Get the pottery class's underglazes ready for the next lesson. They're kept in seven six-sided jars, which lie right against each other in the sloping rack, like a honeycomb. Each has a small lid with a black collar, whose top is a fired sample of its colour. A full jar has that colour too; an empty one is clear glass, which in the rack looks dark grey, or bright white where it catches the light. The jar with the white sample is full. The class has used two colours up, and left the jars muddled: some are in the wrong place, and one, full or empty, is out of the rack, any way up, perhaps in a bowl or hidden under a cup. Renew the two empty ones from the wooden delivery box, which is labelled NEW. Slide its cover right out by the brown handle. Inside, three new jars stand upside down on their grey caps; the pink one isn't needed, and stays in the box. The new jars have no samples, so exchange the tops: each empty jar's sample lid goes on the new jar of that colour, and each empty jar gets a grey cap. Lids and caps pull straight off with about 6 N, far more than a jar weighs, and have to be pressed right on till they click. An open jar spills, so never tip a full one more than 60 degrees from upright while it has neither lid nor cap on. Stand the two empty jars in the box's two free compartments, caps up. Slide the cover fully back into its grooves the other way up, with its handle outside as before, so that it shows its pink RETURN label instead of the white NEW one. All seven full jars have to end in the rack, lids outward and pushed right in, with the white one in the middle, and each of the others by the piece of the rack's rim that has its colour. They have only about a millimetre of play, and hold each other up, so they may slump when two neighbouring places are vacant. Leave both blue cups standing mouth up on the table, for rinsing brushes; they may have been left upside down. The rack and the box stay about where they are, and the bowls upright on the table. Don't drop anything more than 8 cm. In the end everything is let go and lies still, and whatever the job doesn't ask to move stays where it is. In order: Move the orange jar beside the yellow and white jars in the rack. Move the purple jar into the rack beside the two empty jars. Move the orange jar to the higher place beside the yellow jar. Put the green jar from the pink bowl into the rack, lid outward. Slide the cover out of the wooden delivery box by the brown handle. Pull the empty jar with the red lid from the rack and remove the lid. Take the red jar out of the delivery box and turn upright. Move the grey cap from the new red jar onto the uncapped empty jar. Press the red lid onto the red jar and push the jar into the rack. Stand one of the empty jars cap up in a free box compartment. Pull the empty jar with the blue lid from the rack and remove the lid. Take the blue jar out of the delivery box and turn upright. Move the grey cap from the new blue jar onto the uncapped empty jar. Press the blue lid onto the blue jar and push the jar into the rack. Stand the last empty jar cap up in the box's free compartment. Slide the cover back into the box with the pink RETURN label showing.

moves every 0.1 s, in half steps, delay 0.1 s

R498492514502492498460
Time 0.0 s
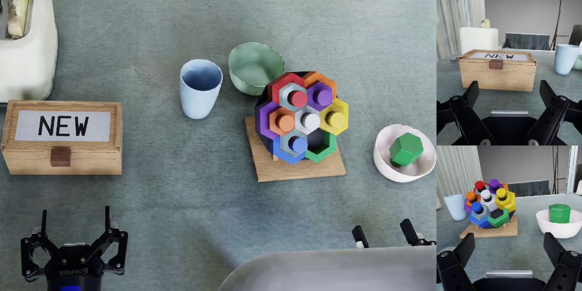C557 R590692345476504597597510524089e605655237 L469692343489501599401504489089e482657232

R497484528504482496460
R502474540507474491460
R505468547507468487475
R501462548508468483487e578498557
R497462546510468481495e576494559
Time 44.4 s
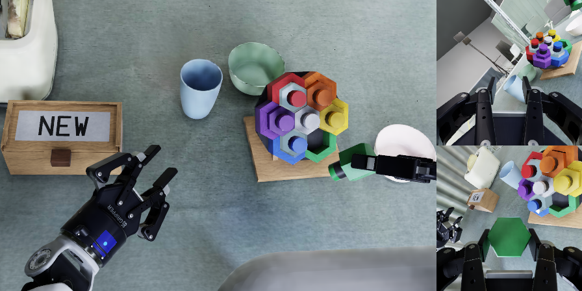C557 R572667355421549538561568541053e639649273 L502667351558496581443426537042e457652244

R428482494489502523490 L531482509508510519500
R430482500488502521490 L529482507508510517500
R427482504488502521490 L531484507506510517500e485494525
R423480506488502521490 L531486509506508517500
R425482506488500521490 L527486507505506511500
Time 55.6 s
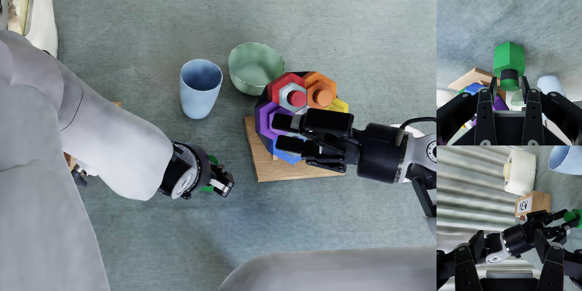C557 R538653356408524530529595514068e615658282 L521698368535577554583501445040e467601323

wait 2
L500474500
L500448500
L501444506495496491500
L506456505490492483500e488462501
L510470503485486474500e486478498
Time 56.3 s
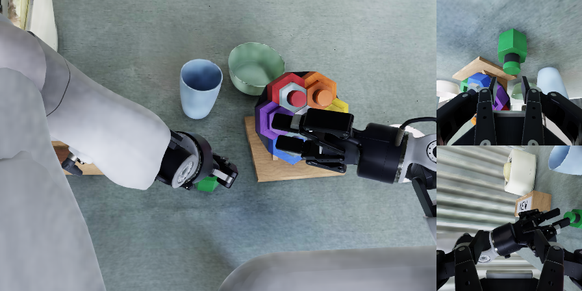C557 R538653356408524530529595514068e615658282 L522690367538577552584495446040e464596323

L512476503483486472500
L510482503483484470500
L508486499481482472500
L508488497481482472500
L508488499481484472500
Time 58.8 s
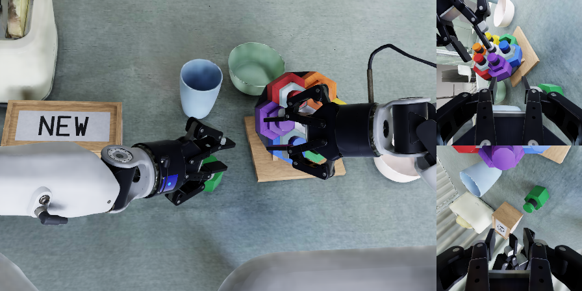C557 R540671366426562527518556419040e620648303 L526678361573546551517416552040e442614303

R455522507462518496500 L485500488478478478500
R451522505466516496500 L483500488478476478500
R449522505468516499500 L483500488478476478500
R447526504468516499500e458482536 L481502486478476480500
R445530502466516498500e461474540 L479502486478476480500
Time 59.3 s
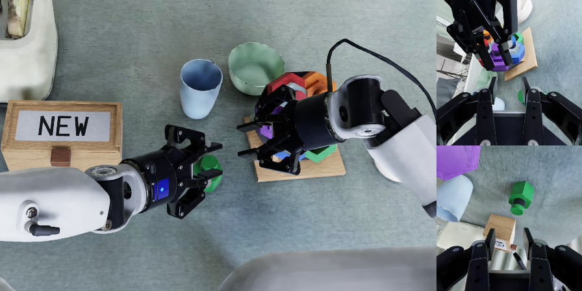C557 R529680367433573514504523403040e607647311 L522678359570542557488427568040e438618297

R454536501470514495500 L477502485478476480500
R456538499472514497500 L475502487478476480500
R470536497482508498500 L473502487478476480500
R486530498492502499500e492486517 L471502485478476480500e482512462
R496516500e508484517 L472502483478476480500e482512460
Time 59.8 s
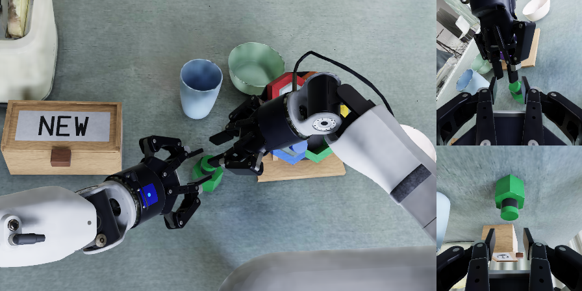C557 R520689367435576504494500400040e598643316 L516678356565541564460446575040e434620290

R506506505 L470504483476474479500
L467504484478474482500
L465502484478474482500
L462502482478474482500
Re511488511 L460502482480474482500
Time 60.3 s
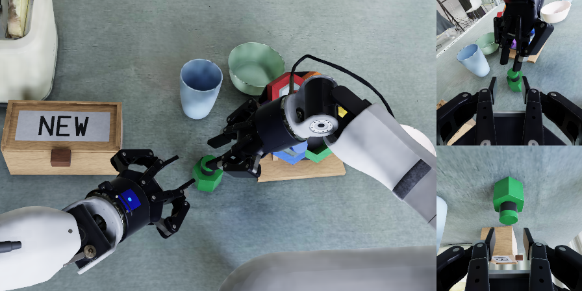C557 R520690367436576504494500400040e599641318 L508679352557544570436471571040e430621282

Re513486513 L458502481480474482500
R504500502 L458502481478474482500
L454502481480472482500
L450502479480472484500
L446502476480472484500
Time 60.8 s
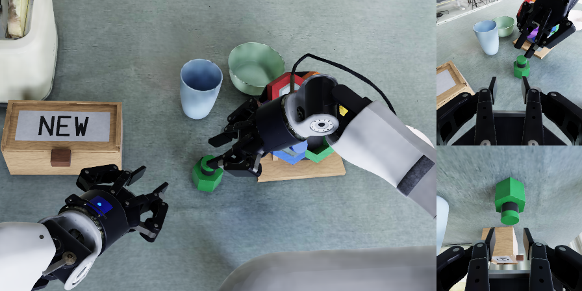C557 R520690367436577504494500400040e600640319 L497679347547549574417496556040e426619274

L444500478482472484500
L444500478481472486500
Re509490509 L448500480483476488500
Re509490509 L462498484489482491500
L469498487493486493500e491490473
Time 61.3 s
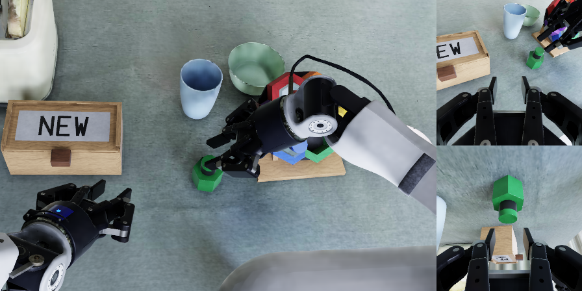C557 R520690367436576504494500400040e601639320 L484679342536556575407515534040e421614266

L473498489493488493500
L475502487493490493500
L481498490494492495500
L487498493496494498500
L488498497498494498500
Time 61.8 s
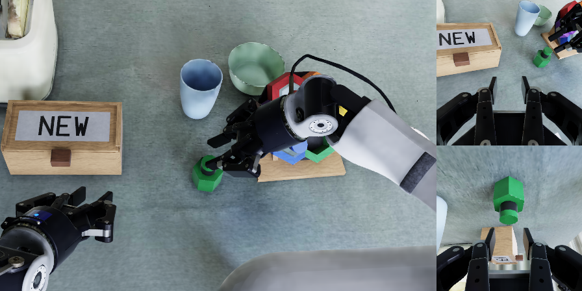C557 R520690367436576504494500400040e601639321 L478679340532558575405521524040e420611261

L492500497
L492500497498496498500
L490498497
L490496497498496498500
Re505492507 L492498495496496498500
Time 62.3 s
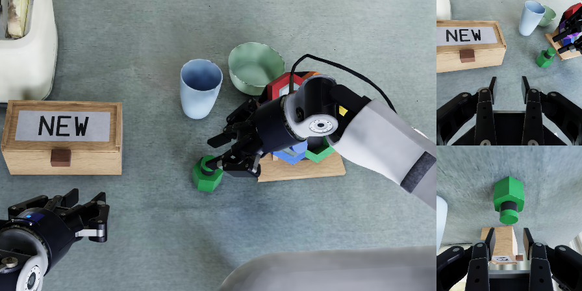C557 R520690367436576504494500400040e601638321 L475679339531559575405523521040e419610260

Re505492507 L494498497
hold
hold
hold
hold
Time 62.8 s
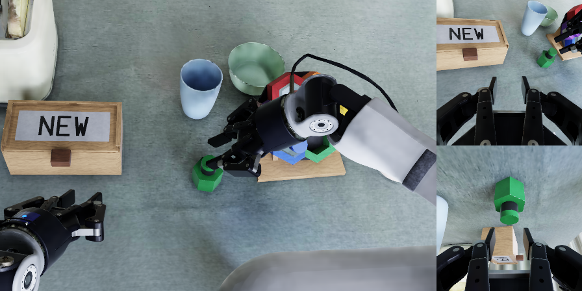C557 R520690367436577504494500400040e602638321 L474679338530560574405524519040e419609260

R498514500500502500500
R498524500500504500500
R498522496
R498518496
R498518498
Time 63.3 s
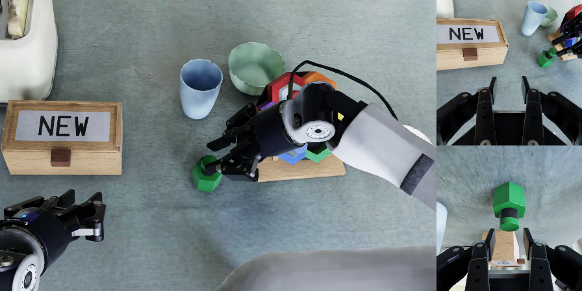C557 R520693367436576505492500400040e601638321 L474678338530560574405524519040e419609260

R498518498
R498512498
R498510498
R498510498
R498512498
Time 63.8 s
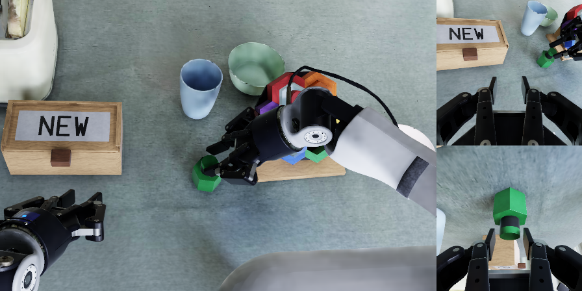C557 R520697367436576505492500400040e600639321 L474678338530560574405524519040e419609260

R498512498
R498508498
R498504498500500500460
R498502498500500500460
R498502498500500500473
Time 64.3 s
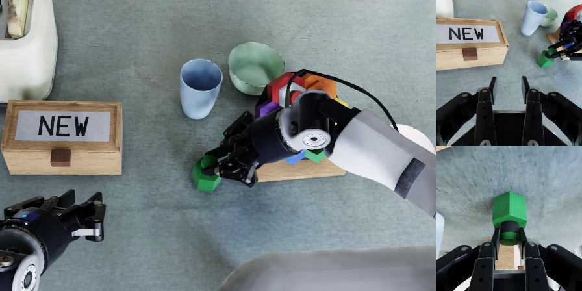C557 R520698367436576505492500400027e599639320 L474678338530560574405524519040e419609260

R498502498500500500474
R498500498500500500474
R500500498500500500474
R500502498
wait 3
R502480500 L498502504503494492496
R502458500 L495502506505488487500
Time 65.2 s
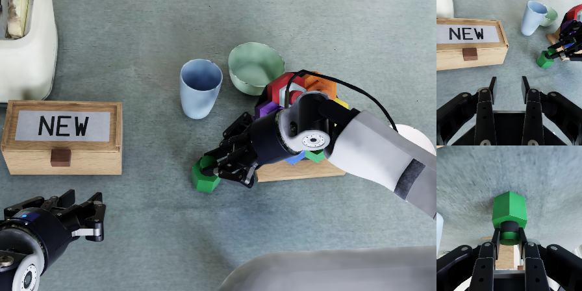C557 R520698367436577505492500400027e600639320 L474678339530559575405525518039e419609260

R510436503508502505490 L493504505508484481500
R520428502517506508490 L496504504511482477500
R522450500513506505490 L496506502508486485500
R532458497513506505490 L498504500505488487500
R543450497517506506490 L498502502508486483500
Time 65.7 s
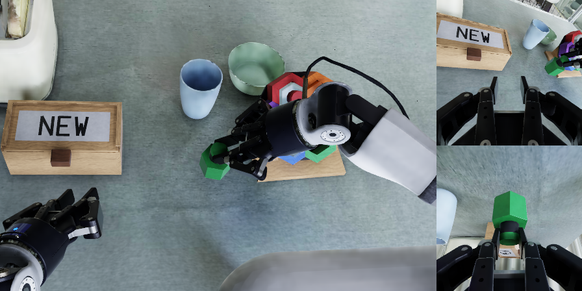C557 R523685366434574514489508401027e610640318 L473678340528549583408539509037e420613257

R555446494519508506490 L496504500508486481500
R533466495512504503490e537508476 L498504498503492488500
R539474496512504503490e537508472 L496504500503492490500
R549464495515506508490 L496502502508486485500
R567460495519508506490 L496506500508484481500
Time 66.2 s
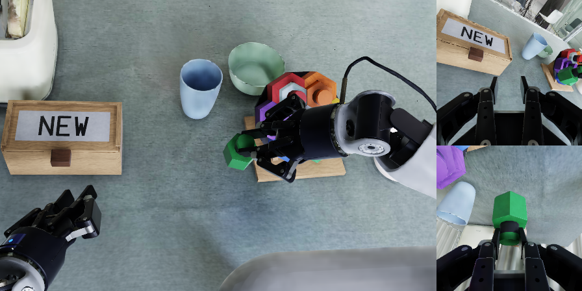C557 R533675364432568526484521404027e622642311 L472678340526540588414551502037e421615256

R543476497512506503490 L500506498503492488500
R545484495512506503490 L498506500505492488500
R559480494517506506490 L498504502508486485500
R575482494521508506490 L496508498506484483500
R547490497512506503490 L500504498505492488500
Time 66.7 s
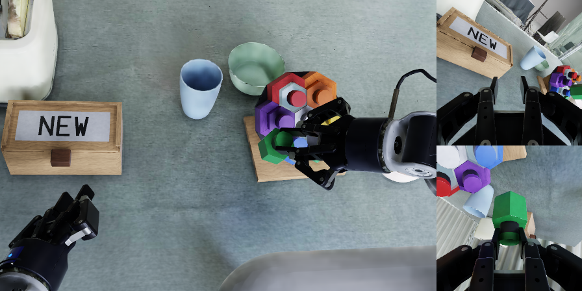C557 R547669363431560540477534409027e636641302 L472679340521531593422562496037e423620254

R547502497512506503490 L498506500505490488500
R560502500521508506490 L496506502508486483500
R577510498521510506490e545492432 L498510500508486481500
R570522502521508506490e533498437 L496512500508484481500
R565534509523510507490 L496512500508482479500
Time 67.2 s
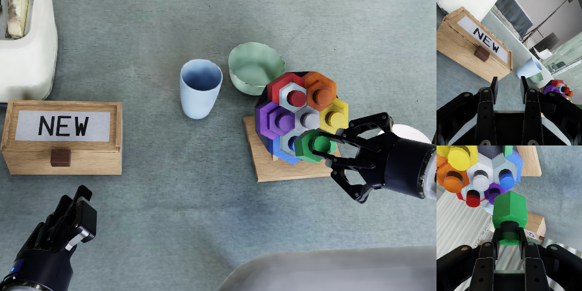C557 R561670363430548553469547417027e647639290 L471680340514523596432573493037e426625252

R555536510517510506490 L498510500506486483500
R534540520513508505490 L496514502508484479500
R518544534516506504490 L494514503511478473500e536544484
R503538532510504503490 L496520504511476471500e542550482
R495526528 L494522503511476471500
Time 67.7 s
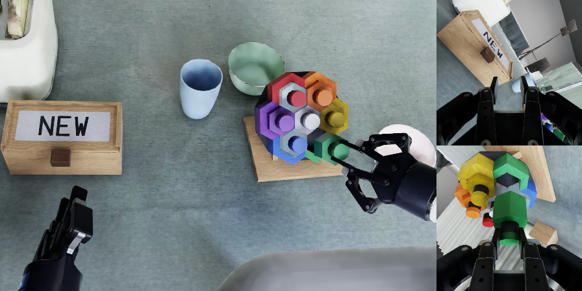C557 R571680368433536564462558428027e647641283 L469682341502512599450586491037e433634250

R494508517 L493524505511476471500
R497498508 L493524509513476471500
R498496504 L493524513513478471500
R498496504 L492526515511478473500
R498494502 L489524523511476473500e560544502
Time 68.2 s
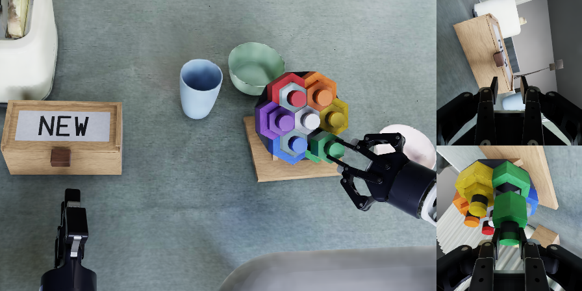C557 R571683370433536565461558428027e644643284 L467688343484503599476597493037e444644249

R498494502 L489522529511476471500e566544505
R500496502 L494516515506486483500
L496510516505490488500
L494508521505490488500
L495506524505492488500
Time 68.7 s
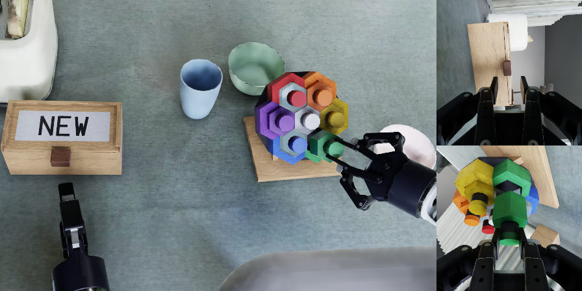C557 R571683371433535565461558428027e644643284 L464692348470500595495600498037e454651251

L498502516505494492500
L497502514e522510498
L497502512e519510496
L497504508
L499502508
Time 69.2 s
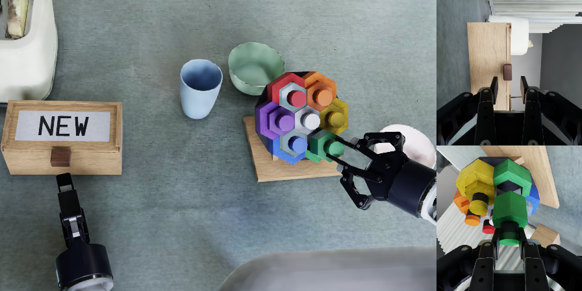C557 R571682371433535565461558428027e644643284 L463692352466499594499600501037e458654253

L499502512
L497502512
L499500510
L500500504e513506493
Le513506491
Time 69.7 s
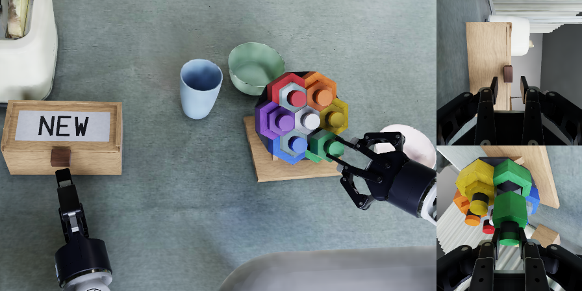C557 R571682371433535565461558428027e644643284 L462692354467498594499600501037e459654254

L500506498
hold
hold
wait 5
R500502502502496500490
R502506504504494502490
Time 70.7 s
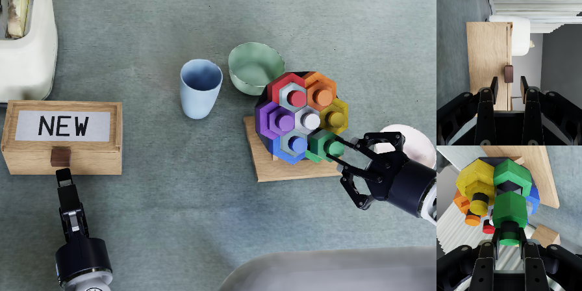C557 R571682371432535565462558428027e644643284 L462692354466499594499600501037e460655253

R501510506
R497510506
R493506505
R494506503
R493506505
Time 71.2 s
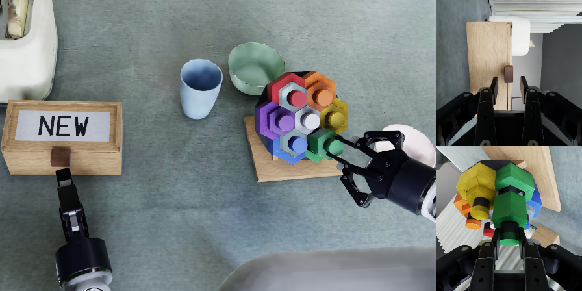C557 R571684373431534564462559429027e643643286 L462692354466499594499600501037e460655253

R491506505
R491504505
R493504505
R493506505
R495506506
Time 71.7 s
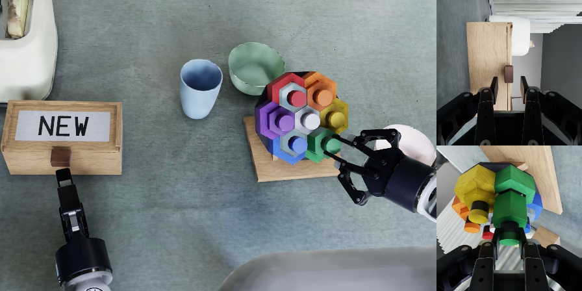C557 R571685374431534564462559428027e642644287 L462692354466499594499600501037e460655253

R495506506
R495508506
R493508505
R496506504
R496506504
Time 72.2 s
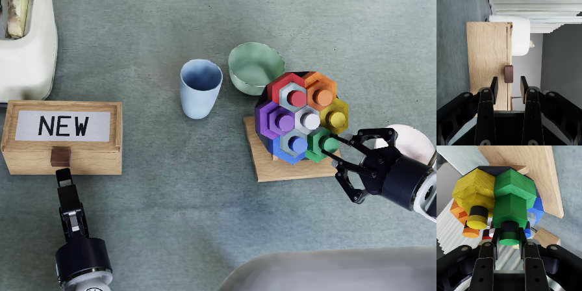C557 R570687376431534564462559428027e640644288 L462692354466499594499600501037e460655253

R495506506
R495508506
R496508504
R496508504
R495508506
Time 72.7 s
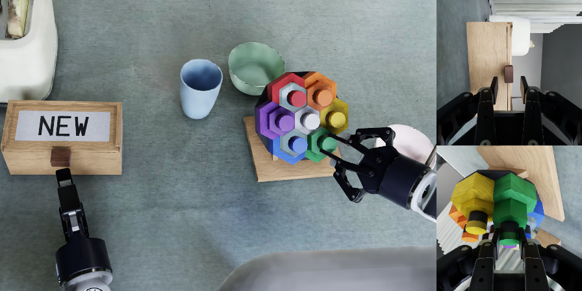C557 R570689377431534564462559428027e639645290 L462692354466499594499600501037e460655253

R495508506
R495508506
R495508506
R495508506
R496506504
